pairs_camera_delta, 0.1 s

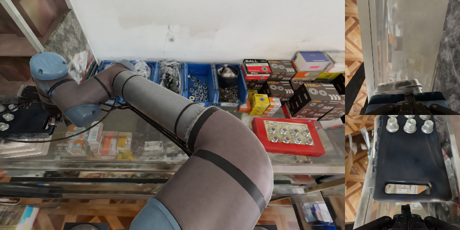R -431 15 661, -43 44 79, -3 -88 47, 0. L -834 24 652, 39 41 83, -4 -89 46, 0. Camera 759, 1 -54 -84

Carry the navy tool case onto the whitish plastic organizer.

R: position x=+14 y=-27 z=-62 rotation rx=+0.0 ry=+0.1 rz=+0.0 grip=+42 | L: position x=-14 y=-26 z=-63 grip=+41
